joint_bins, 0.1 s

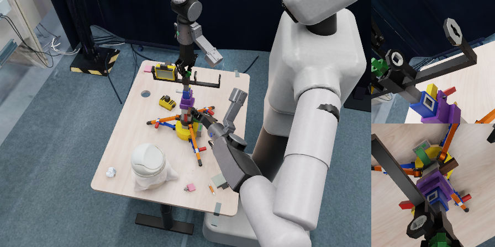R joints 141 11 -146 -104 50 -5 53, 362 -77 378, 1 0 -100, 60 80 0, 22. L joints -47 75 99 -132 -11 3 9, 291 35 298, 48 -78 -41, -80 -20 -56, 40. Camera 214 696 1121, 11 -59 -80, -98 -19 0

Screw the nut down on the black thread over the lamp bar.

127 130 131 127 147 158 125 38 128 128 128 128 128 128 128 146
